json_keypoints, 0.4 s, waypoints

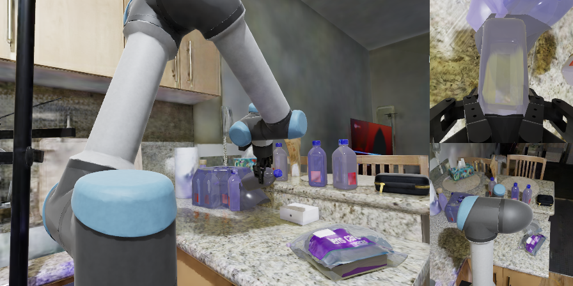R 617 282 159, 39 27 -88, 88 16 44, 52. Camera -87 -286 271, 62 78 3, 78 -62 -3
{"arm": {"points": [570.2, 248.8, 264.6, 585.0, 275.9, 143.2, 648.3, 287.7, 174.8]}}

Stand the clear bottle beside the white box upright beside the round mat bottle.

{"arm": {"points": [516.7, 239.2, 348.1, 571.6, 246.3, 240.4, 593.2, 263.0, 257.3]}}
